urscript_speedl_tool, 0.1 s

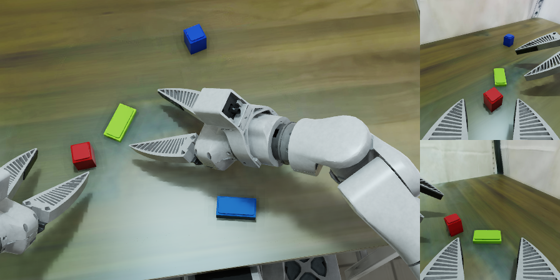R -92 827 361, -80 50 34, 39 -1 92, 93. L -233 807 273, 33 63 70, 91 -1 -42, 80. Camera 882, 0 93 37, 100 0 0

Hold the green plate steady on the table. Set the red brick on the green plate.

speedl(in_tool([0.002, -0.013, 0.029, 0.09, -0.01, -0.11]), a=5) # right
rq_move(57) # right
speedl(in_tool([-0.020, 0.001, 0.010, -0.04, 0.00, 0.04]), a=5) # left
rq_move(84) # left
